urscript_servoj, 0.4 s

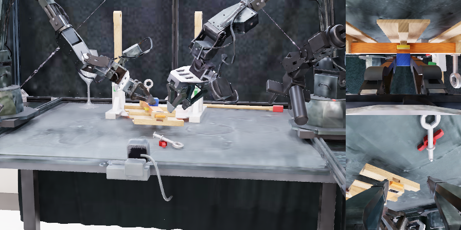R joints 32 8 23 -34 51 -94, -134 -75 95, 26 39 -88, -83 55 0, 49. L joints -8 10 47 -51 -33 31, 27 23 85, 30 -81 -51, 94 34 1, 24. Camera -1398 -212 321, 97 12 -19, 12 -99 1
servoj([0.5543, 0.1378, 0.4039, -0.5976, 0.8820, -1.6392]) # right
rq_move(18) # right
servoj([-0.1443, 0.1694, 0.8138, -0.8946, -0.5797, 0.5447]) # left
rq_move(139) # left

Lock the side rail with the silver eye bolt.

servoj([0.6388, 0.1230, 0.4581, -0.5493, 0.8057, -1.7977]) # right
rq_move(23) # right
rq_move(255) # left
